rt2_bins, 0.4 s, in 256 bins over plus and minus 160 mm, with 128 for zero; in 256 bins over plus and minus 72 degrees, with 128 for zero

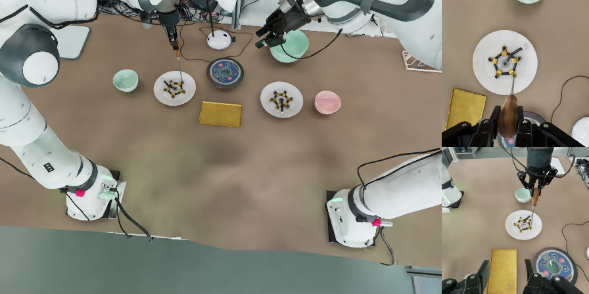R 452 -86 419, -2 71 -71, 100 2 0, 49. L 536 236 283, 1 -2 -100, 97 25 1, 24. Camera -230 -12 1044, 40 3 -92, 9 -100 1

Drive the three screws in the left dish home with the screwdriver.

0 128 128 128 128 128 128 115 128 128 127 129 128 54 255
